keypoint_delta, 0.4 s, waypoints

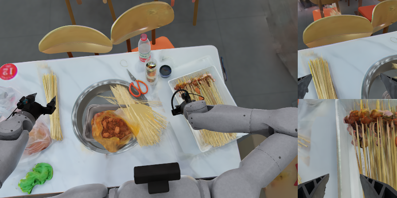R 144 1171 410, -10 88 47, 95 -5 30, 36. L -454 1052 406, 12 58 81, 99 2 -16, 83. Camera 1285, -1 94 35, 100 1 0

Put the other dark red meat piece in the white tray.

R342498463497500498509507487 L500500500505500499496500501
